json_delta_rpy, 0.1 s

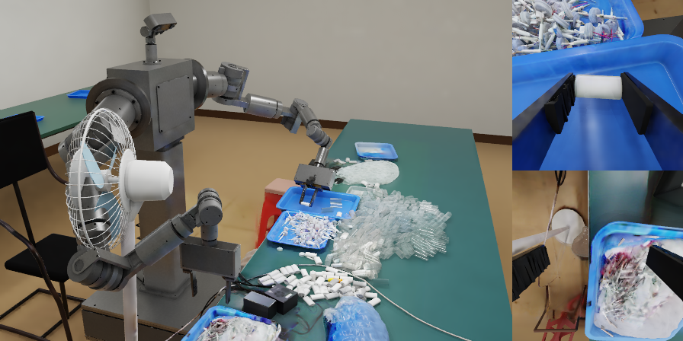R 407 -532 83, 0 -1 -100, 100 3 0, 96. L 479 279 47, -11 -69 -72, -99 16 0, 40. Camera 936 -1617 900, -32 88 -34, 94 34 0

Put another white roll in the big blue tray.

{"left": {"position": {"x": -0.6, "y": 0.2, "z": -5.0}, "grip": 0.30}}
